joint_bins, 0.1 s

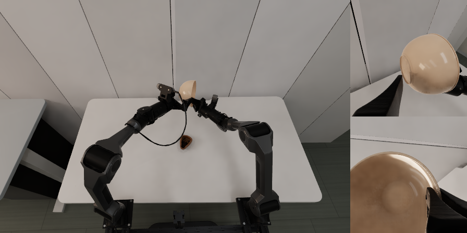R joints 10 131 -71 -35 -62 105, 517 -58 213, 72 69 4, 5 0 -100, 5. L joints -34 108 -75 72 -19 -80, 463 0 308, 67 -66 -34, -61 -75 26, 99. Camera -95 30 996, 55 0 -84, -2 -100 -2

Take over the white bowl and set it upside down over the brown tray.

128 128 128 128 128 128 0 128 130 125 129 128 127 255
